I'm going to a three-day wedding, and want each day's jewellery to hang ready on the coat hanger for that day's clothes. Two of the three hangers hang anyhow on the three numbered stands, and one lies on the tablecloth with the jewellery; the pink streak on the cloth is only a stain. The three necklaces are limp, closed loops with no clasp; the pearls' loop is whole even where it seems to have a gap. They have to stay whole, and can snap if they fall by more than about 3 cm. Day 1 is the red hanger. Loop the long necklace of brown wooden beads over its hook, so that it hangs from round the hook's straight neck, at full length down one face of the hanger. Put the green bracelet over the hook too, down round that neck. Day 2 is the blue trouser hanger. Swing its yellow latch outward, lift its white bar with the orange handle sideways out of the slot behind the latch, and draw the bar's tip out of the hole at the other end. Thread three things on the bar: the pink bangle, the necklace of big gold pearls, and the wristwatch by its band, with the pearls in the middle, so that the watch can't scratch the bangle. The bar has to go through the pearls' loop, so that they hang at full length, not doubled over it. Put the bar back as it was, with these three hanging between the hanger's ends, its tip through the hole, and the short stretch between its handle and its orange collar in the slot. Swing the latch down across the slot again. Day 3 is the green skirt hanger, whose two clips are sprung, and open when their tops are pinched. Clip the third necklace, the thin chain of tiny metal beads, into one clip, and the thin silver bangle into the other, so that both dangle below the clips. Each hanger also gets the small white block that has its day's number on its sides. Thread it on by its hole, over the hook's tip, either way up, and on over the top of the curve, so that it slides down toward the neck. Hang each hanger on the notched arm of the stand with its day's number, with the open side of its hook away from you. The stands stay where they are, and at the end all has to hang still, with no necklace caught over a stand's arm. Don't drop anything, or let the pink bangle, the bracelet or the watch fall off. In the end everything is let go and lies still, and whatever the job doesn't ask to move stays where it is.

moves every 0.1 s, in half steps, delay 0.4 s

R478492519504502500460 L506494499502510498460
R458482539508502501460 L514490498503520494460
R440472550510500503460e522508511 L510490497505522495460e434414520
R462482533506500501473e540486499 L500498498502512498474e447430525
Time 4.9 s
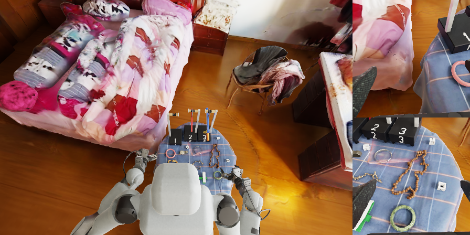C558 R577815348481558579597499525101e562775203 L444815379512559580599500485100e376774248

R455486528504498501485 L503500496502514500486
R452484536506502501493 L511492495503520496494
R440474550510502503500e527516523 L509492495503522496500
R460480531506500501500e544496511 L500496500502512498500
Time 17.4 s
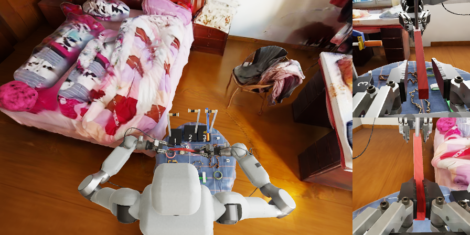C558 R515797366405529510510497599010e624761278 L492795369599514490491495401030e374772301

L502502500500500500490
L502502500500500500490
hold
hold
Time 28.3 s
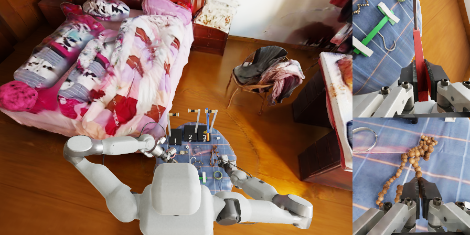C558 R570845376478570568595499532006e632733268 L499796334562572469554432450010e379695330

R473408509504476500494
R473408509506476499494e479396527
R468408504506476501494e474400521
R466414498504474501494
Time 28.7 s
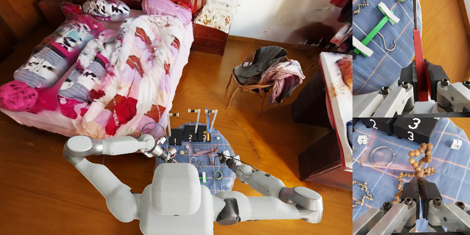C558 R567828376467569564589500546006e632713273 L499796334562572469554432450010e379695330

R466414498502474502494
R466416500504476501494
R462414501506476499494
R449422494504474501494
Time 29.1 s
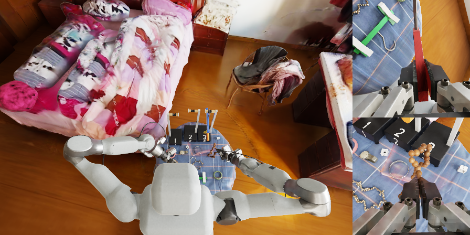C558 R561811376456567559580499561006e628695276 L499796334562572469554432450010e379695330

R441426493504472501494
R434446490504476501494
R430462486506478501494
R444478485502484502494
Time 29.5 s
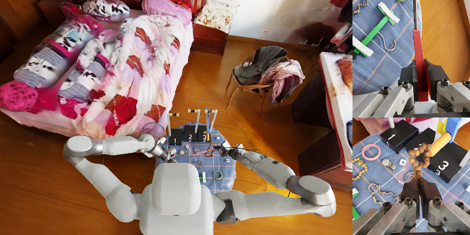C558 R553796375445566551568499573006e624685275 L499796334562572469554432450010e379695330

R450486486500488502494
R452490488502488500494
R452492486502488502494e511522507
R460492489502490502494e511522505
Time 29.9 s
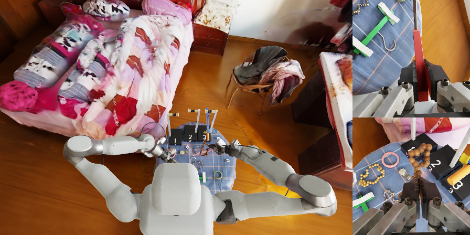C558 R542788372438565544557498582006e623684275 L499796334562572469554432450010e379695330

R473494493502494502494
R477494495
R479498495
R477496495
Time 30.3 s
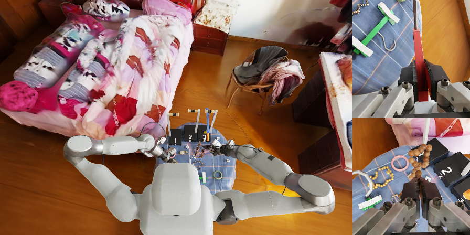C558 R534787370435564540551498586006e625686277 L499796334562572469554432450010e379695330

R486496498
R486496498
R486496498
R483496496
